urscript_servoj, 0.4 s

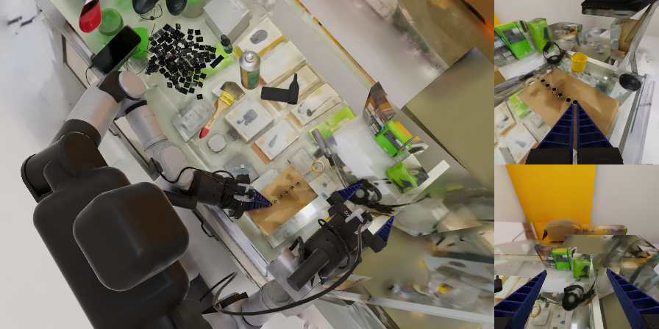R joints -25 -14 -10 -130 -16 71 -88, 538 -227 286, 96 13 -24, 13 -99 1, 103. L joints -46 44 -81 -126 -21 52 17, 340 -71 87, 64 -65 -41, -72 -69 -2, 7. Camera 213 -160 1379, 11 16 -98, 83 -56 0
servoj([-0.4349, -0.2430, -0.1687, -2.2766, -0.2813, 1.2450, -1.5393]) # right
rq_move(0) # right
servoj([-0.8020, 0.7684, -1.4117, -2.2055, -0.3631, 0.9119, 0.2919]) # left
rq_move(237) # left

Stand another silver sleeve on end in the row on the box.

servoj([-0.5970, 0.7242, -1.3699, -2.0697, -0.7708, 0.7526, 0.1011]) # left
rq_move(255) # left
